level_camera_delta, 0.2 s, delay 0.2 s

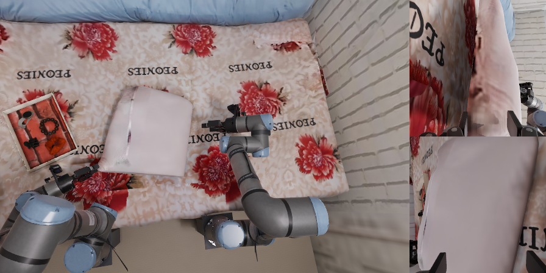R 209 1168 373, -81 59 4, 59 80 5, 88. L -295 1235 172, 82 17 54, 14 -99 10, 47. Camera 1325, 17 95 27, 99 -17 0

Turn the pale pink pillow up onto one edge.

R500500500 L500500500500500500453
